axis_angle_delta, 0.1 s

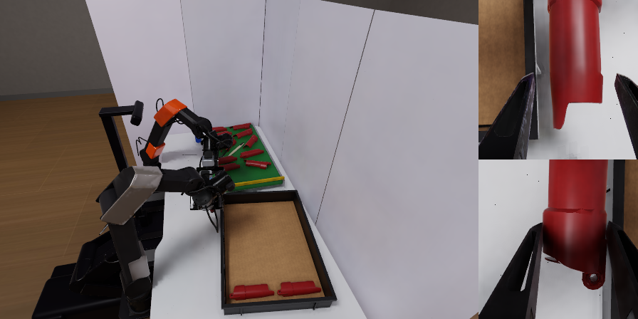R 250 -149 116, 11 57 -81, 98 -17 1, 40. L 266 -72 120, -14 -72 -68, -98 19 -1, 54. Camera 220 -787 781, 17 79 -59, 98 -22 0

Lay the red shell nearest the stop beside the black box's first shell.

right position: 0.0 -0.1 -0.1; rotation: 0.14 -0.41 -0.90 0.4; gripper: 0.0
left position: 0.0 0.7 0.7; rotation: 0.28 0.96 -0.09 0.2; gripper: 5.6
